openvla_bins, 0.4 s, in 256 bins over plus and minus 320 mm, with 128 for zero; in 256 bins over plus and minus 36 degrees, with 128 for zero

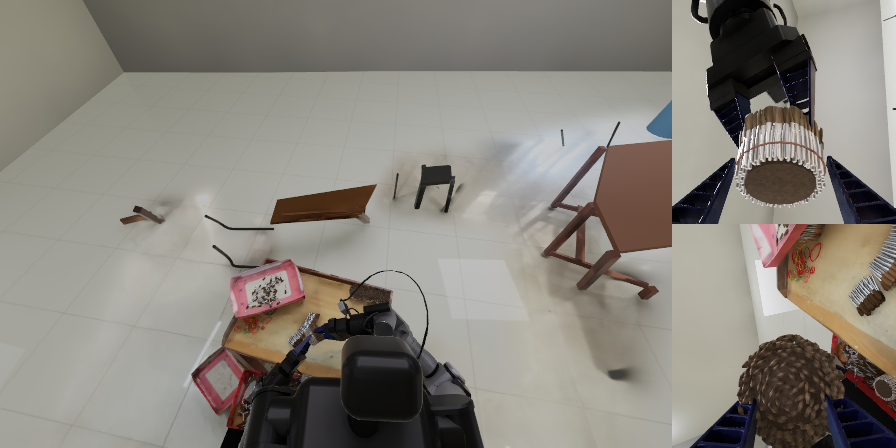R -77 425 1059, -90 23 38, 44 60 67, 48. L -92 435 1059, 68 -72 13, 16 32 93, 77. Camera 1302, -1 -64 -77

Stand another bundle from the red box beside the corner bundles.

136 122 129 129 129 126 13 120 140 128 125 123 139 192
